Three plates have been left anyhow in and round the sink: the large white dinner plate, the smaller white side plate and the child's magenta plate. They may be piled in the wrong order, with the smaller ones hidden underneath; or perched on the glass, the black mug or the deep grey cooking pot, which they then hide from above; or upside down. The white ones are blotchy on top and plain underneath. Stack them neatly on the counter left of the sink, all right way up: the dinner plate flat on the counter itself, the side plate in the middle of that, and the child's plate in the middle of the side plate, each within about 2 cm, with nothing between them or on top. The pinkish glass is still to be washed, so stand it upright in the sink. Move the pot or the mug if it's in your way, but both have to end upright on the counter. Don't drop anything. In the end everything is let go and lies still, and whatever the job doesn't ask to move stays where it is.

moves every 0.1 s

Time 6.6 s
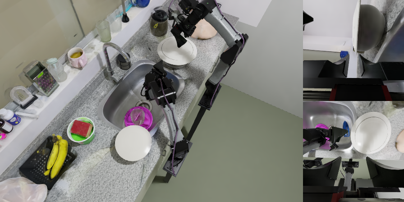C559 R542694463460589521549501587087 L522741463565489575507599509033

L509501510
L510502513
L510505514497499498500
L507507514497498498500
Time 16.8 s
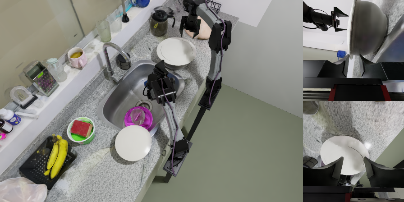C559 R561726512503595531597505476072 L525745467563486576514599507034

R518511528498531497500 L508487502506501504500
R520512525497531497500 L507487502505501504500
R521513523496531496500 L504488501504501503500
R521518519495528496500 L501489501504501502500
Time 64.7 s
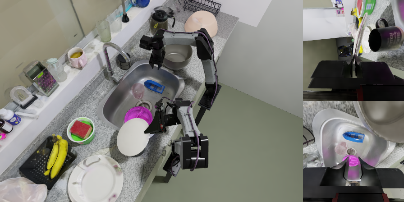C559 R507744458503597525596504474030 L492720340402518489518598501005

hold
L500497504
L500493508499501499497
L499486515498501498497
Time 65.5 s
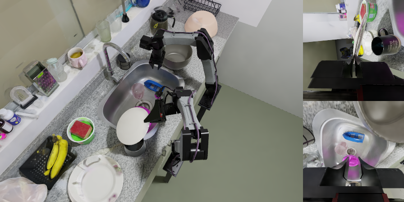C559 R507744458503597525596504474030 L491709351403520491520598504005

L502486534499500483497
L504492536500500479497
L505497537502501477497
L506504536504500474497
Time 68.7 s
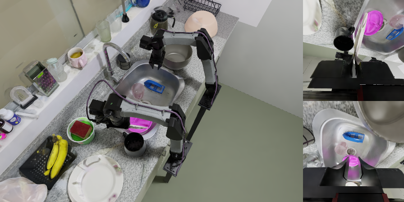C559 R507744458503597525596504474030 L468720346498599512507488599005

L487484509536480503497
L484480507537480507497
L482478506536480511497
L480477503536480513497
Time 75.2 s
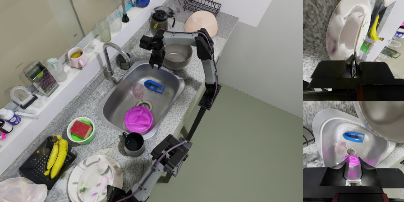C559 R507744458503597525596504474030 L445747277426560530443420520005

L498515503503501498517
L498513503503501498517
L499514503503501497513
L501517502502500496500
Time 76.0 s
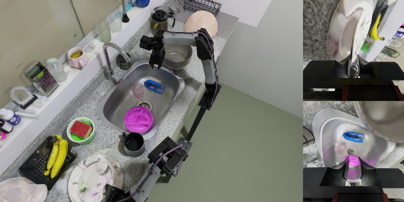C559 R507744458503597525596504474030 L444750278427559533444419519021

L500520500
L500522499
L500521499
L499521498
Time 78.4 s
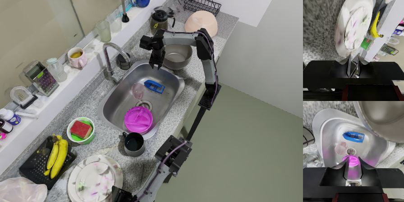C559 R507744458503597525596504474030 L453745275427560533443420519021

L500501498
L500501498
L500501498
L500501498
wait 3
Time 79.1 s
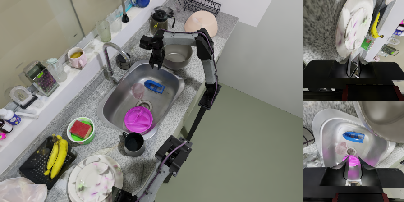C559 R507744458503597525596504474030 L453745275427560533443420519021

L500495508497503499500
L500490517494506497500
L501483529491511496500
L501480539489514495500
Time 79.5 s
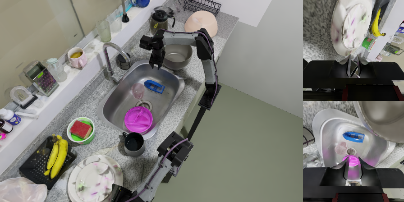C559 R507744458503597525596504474030 L453741279430564532443423527021

L504482544489517493500
L508485545489517491500
L510488544489517490500
L512490545489518490500
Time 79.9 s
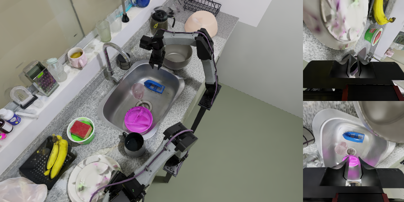C559 R507744458503597525596504474030 L453734293439571535446430547021

L513491545489519490500
L514492544489519490500
L515492544489519491500
L516493543489519491500
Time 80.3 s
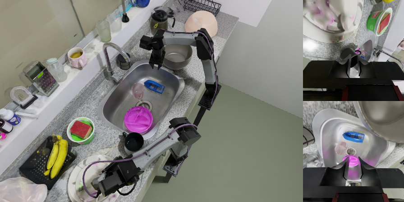C559 R507744458503597525596504474030 L455729308451579537453440565021

L517493543489519491500
L516494542489519492500
L517495541489519492500
L517496541489519493500
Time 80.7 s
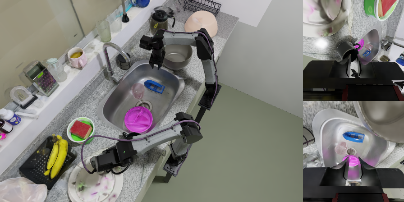C559 R507744458503597525596504474030 L458726323463585537466450580021

L517497540488519493504
L518499540488519494500
L518501539488519495500
L518502538489518495500
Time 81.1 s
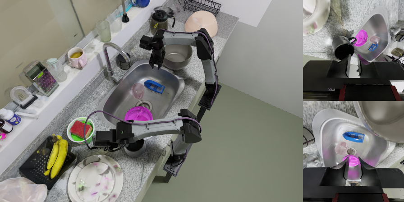C559 R507744458503597525596504474030 L463724338474590535484460590024

L518504537489518496500
L517506537488518497500
L517511537488517497505
L516513536488517497505
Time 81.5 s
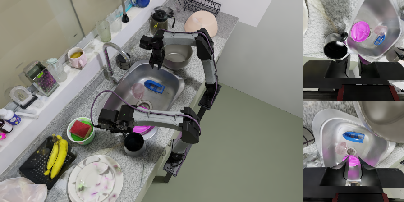C559 R507744458503597525596504474030 L469725353482593531506469595027

L515518534488515497500
L514523533487515497500
L513530532486514497500
L512534531486514498500
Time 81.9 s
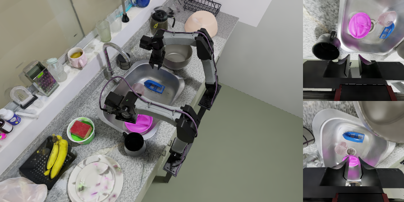C559 R507744458503597525596504474030 L476729365488596525525479594028

L511538528485514500500
L509542527485514501500
L509547525485513502500
L509550523485513503500
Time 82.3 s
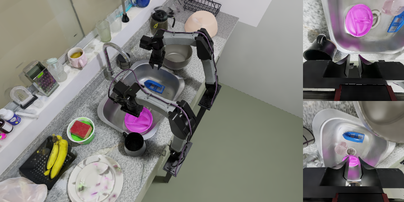C559 R507744458503597525596504474030 L482737375491598516543490590028

L509551521485513504500
L509551521486514505500
L509552520486514506500
L509553518486515507500
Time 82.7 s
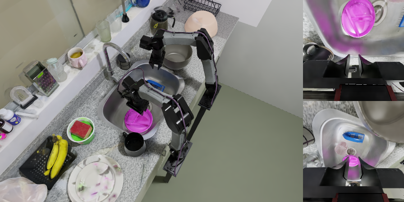C559 R507744458503597525596504474030 L487749382489599506557501582028

L509553518486516508500
L509552517486518508500
L509552517486519509500
L509552516487519509500
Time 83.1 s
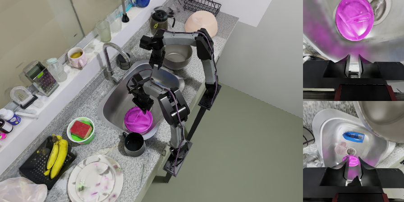C559 R507744458503597525596504474030 L492761390483599499571513569028

L510551516487520510500
L511550516487520510500
L511548515488520510500
L509543513490518509500
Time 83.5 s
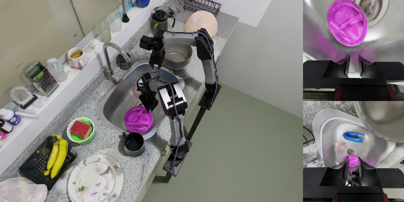C559 R507744458503597525596504474030 L497773397476597495582523552028

L506536510492515508500
L504531508493512507500
L504528505493510507500
L504526504493509506500
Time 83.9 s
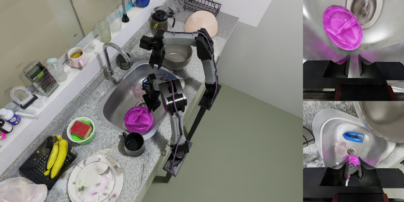C559 R507744458503597525596504474030 L500780400471596494587529541028

L503522504494508506500
L501519503495506505500
L501518502495505505500
L502519501495505505500
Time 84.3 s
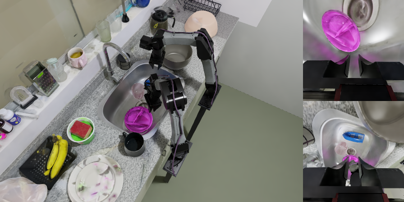C559 R507744458503597525596504474030 L501782402469595495588531537028

L504520500495506505500
L505520500495506504500
L503518498495504504500
L501517495495503504500
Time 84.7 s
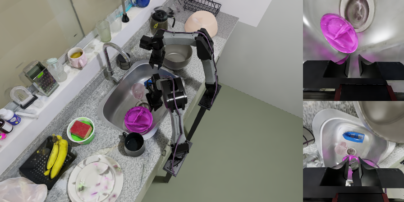C559 R507744458503597525596504474030 L503784403467594495589532533028

L500515495495502504500
L500514495495502503500
L500514494495502503500
L501514494495502503500
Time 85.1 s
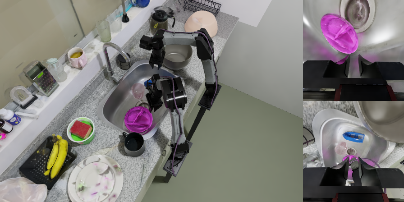C559 R507744458503597525596504474030 L502785403466594494588534532028

L501512495496502502500
L500507496497501502500
L499503497
L499501498
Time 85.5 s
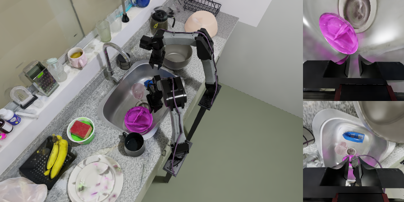C559 R507744458503597525596504474030 L502787402464593492588536530028

L500501498
L501501498
hold
hold
L501501499
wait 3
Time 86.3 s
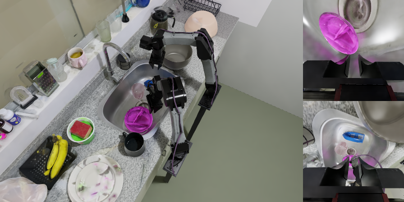C559 R507744458503597525596504474030 L502787402464593492588537530028

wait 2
L502508499500500499505
L502517499500500499505
L502525499
L502528499
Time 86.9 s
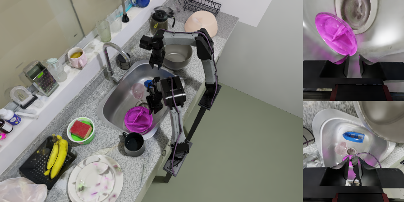C559 R507744458503597525596504474030 L502792401464593491588537529033

L500525499
L497521500
L496513501
L495511500
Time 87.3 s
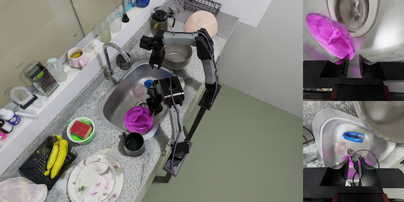C559 R507744458503597525596504474030 L502798401464593491588537529033

L494510499
L493511498
L494509496
L493508495
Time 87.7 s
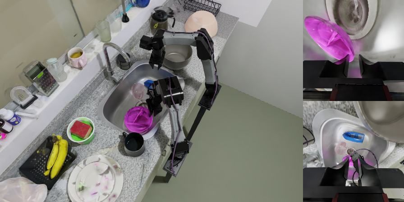C559 R507744458503597525596504474030 L502800402464593492588537529033

L493508496
L492510495
L492510495
L494507495
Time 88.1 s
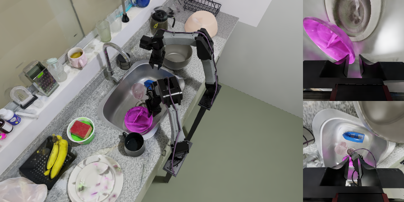C559 R507744458503597525596504474030 L500802401464593492588537529033

L495504496
L497503497
L497503496
L497503496
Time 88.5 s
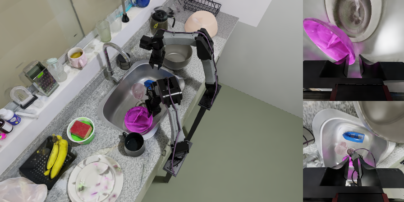C559 R507744458503597525596504474030 L500802402464593492588537529033

L497503496
L498502496
L499502498
hold
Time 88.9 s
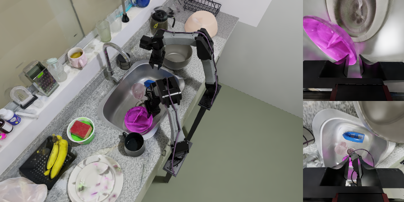C559 R507744458503597525596504474030 L499803400464593492588537530033

hold
hold
hold
hold
hold
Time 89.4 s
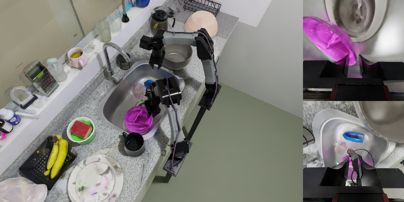C559 R507744458503597525596504474030 L499803401464593492588536529033

L500500500501500500468
L500499500501500500468
L500499500501500500483
L501499500501499500495
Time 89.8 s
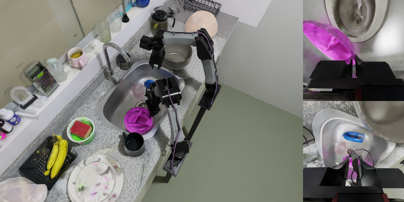C559 R507744458503597525596504474030 L499803400464593492589536529006

L501499500501500500495
L501499500501499500495
hold
L501499502
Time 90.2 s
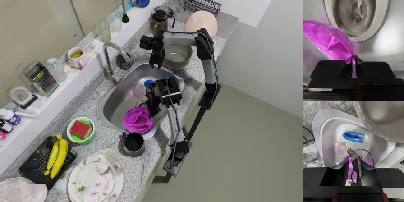C559 R507744458503597525596504474030 L499803400464593492589536529006

L500490502
L500482502
L500469502500499502495
L500457503
L498446503500500504495
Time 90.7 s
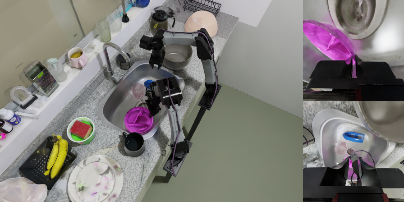C559 R507744458503597525596504474030 L500799400465593492588535530006

L497441502499500505495
L499438500496507507495
L501435499494514510495
L497434497492519512495
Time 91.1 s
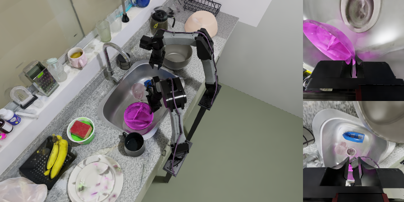C559 R507744458503597525596504474030 L501785401463593495589537526006

L492434493490521514495
L484438485487520514495
L480441478485518515495
L478444474484516514495
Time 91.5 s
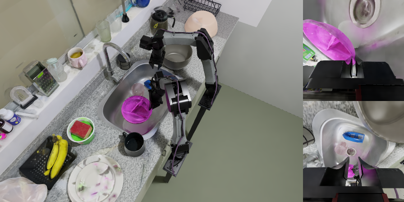C559 R507744458503597525596504474030 L499771399454589497588546510006

L476444473484515514495
L475444472485513513495
L473444471486511513495
L471444469487508512495
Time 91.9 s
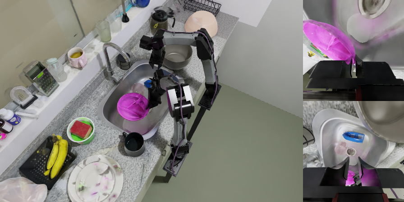C559 R507744458503597525596504474030 L494760393448585495585552496006

L471445469489506511495
L471447468491504510495
L472447467492502510495
L472449465494500509495
